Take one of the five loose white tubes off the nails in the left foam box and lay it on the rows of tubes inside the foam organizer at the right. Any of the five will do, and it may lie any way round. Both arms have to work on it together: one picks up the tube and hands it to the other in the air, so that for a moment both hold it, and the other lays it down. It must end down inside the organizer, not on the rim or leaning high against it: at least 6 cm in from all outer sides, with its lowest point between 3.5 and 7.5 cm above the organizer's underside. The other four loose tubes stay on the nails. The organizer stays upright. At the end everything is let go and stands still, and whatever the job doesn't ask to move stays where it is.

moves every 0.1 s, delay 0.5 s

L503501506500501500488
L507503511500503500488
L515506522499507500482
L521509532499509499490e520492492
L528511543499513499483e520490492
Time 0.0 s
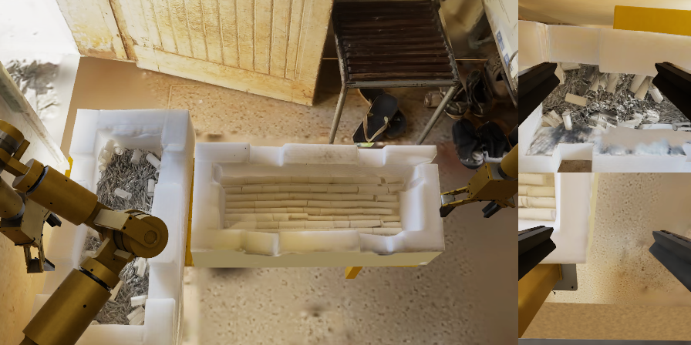C563 R627769362499600500600501501091e666718329 L387770338498600501494499600092e439718331

L533511550499514499489
L533512550499515499483
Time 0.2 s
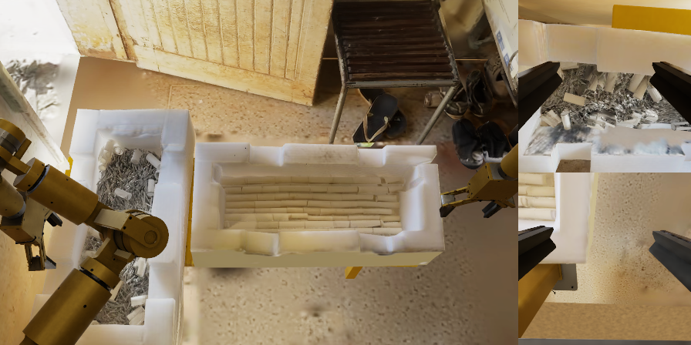C563 R627770362499600500600501501091e666718329 L388770340498600501495499600084e439718331

L532513550499515499490
L528512545499514500485
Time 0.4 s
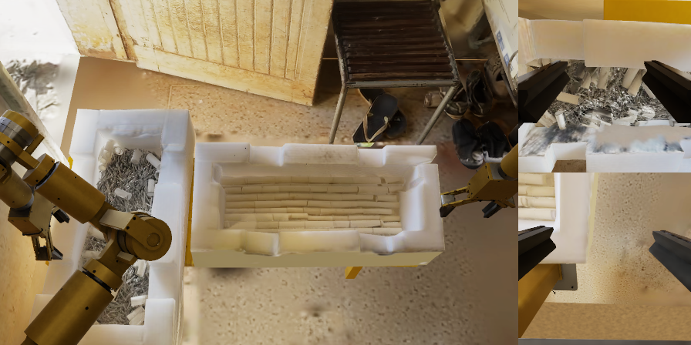C563 R627770362499600500600501501091e666718329 L391772346498600501500499600073e442717329

L524512539499513500491
L518513529499511499494e485506507
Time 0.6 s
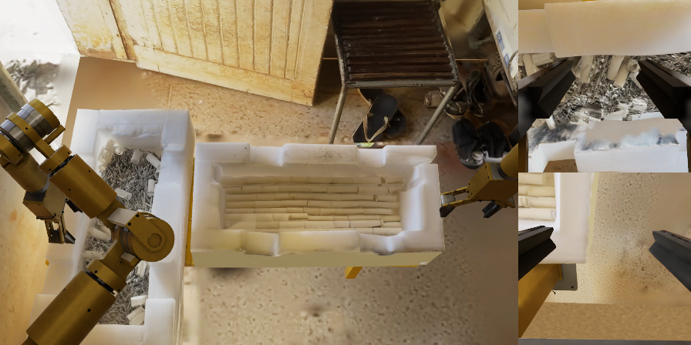C563 R627770362499600500600501501091e666718329 L396774356499600501509499600062e446715328

L513513522499509499500e484510506
L503513511499504501500
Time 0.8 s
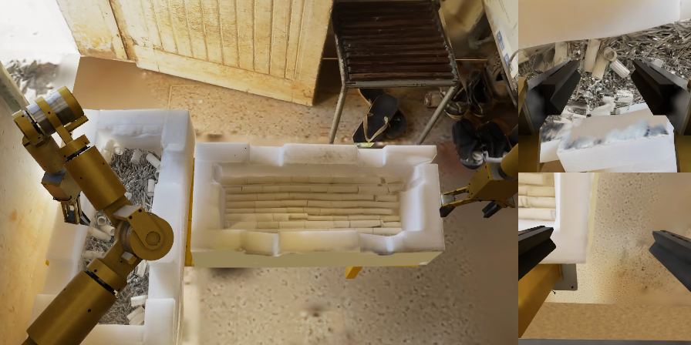C563 R627770362499600500600501501091e666718329 L405777370499600501523499597049e447713328

L502511505499502501500
L501507501
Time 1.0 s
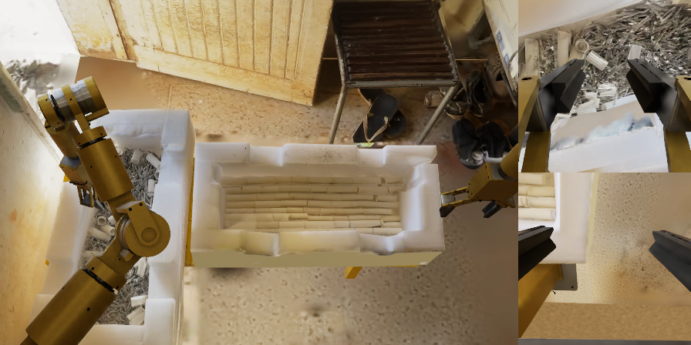C563 R627770362499600500600501501091e666718329 L409779377499600501531499595043e446712329

L499503498
L499501498
